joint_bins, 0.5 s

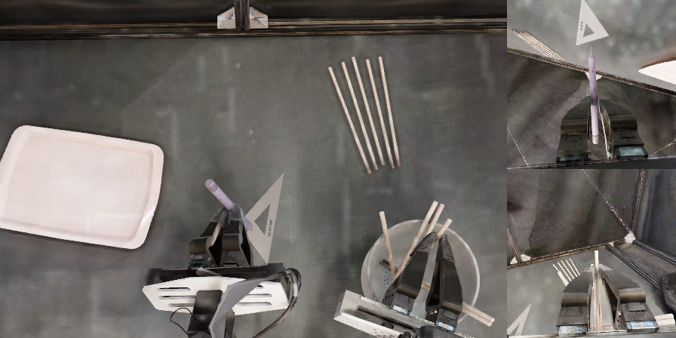R joints 21 24 26 -55 111 150, 74 -199 164, 94 -34 -6, -34 -94 0, 3. L joints -9 28 11 66 73 34, 119 13 107, 86 -14 -49, -2 95 -31, 8. Camera -7 -13 703, 29 0 -96, -1 -100 0

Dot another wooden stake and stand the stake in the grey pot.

128 128 128 128 128 127 63 128 128 128 128 128 128 0
